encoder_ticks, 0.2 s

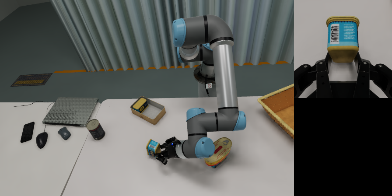R joints 125 -133 -81 -83 44 126, 690 89 46, 14 -78 -61, -98 -18 0, 47. Camera 1020 538 954, -44 -56 -70, -63 75 -20
3468,529,1122,1103,2553,3483,47

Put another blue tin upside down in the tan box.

3466,560,1104,1105,2554,3488,6
